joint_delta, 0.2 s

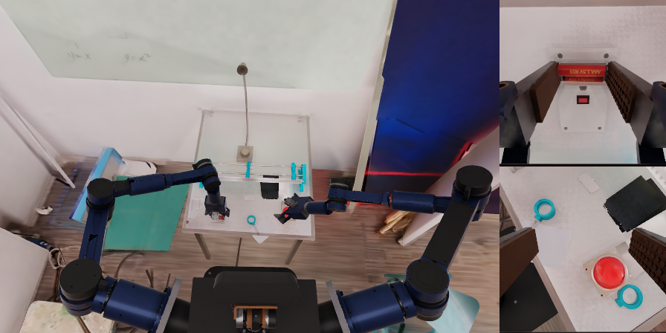R joints -15 39 -109 66 32 27, 402 -120 123, 31 48 -82, 84 -54 0, 75. L joints 12 70 -71 92 -67 -61, 396 152 29, 0 1 -100, 6 100 1, 43. Camera -89 18 1334, 50 0 -87, 1 -100 1

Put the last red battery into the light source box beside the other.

R500500500500500500501 L501499497504504502495
